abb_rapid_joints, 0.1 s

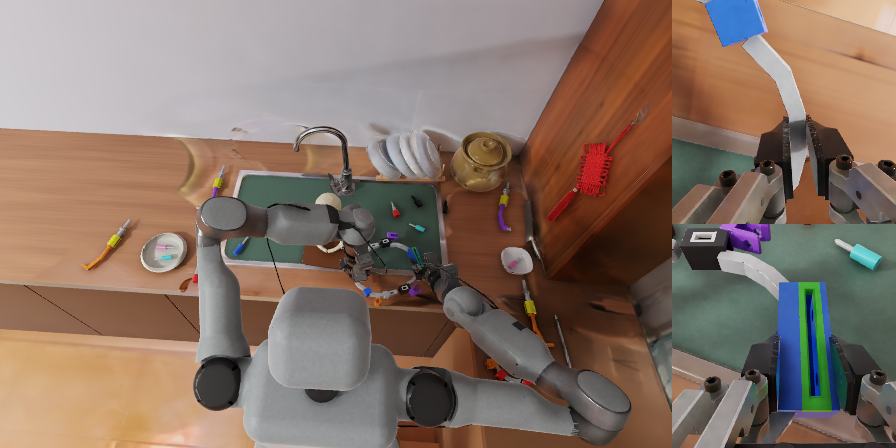R joints -129 3 72 126 83 -15 17, 481 -266 52, 75 26 -61, 34 -94 1, 31. L joints 132 80 -97 -93 -21 5 70, 406 -59 51, 2 -1 -100, -33 94 -1, 10. Camera -163 -35 1227, 55 3 -84, 6 -100 0
T_ROB_R: MoveAbsJ [-128.6,3.0,72.0,126.4,83.4,-15.0,16.8], vmax, fine, tool0;
T_ROB_R: g_MoveTo 31.0;
T_ROB_L: MoveAbsJ [132.0,80.0,-97.1,-93.3,-21.4,4.5,70.2], vmax, fine, tool0;
T_ROB_L: g_MoveTo 10.0;

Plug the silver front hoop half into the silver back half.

T_ROB_R: g_MoveTo 20.7;
T_ROB_L: MoveAbsJ [132.6,80.4,-97.0,-92.1,-21.5,4.0,70.1], vmax, fine, tool0;
T_ROB_L: g_MoveTo 0.0;
